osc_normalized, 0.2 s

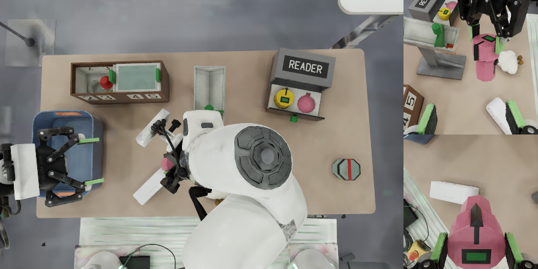R 433 66 276, -6 39 -92, 76 -58 -29, 60. L 447 221 354, 12 -76 -64, -99 -16 0, 74. Camera 457 -1 845, 8 1 -100, -2 -100 -1

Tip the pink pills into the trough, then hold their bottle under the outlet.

[0.180, -0.005, 0.034, 0.093, 0.081, -0.154, 0.51, 0.020, -0.133, -0.116, 0.000, 0.000, 0.000, -0.80]
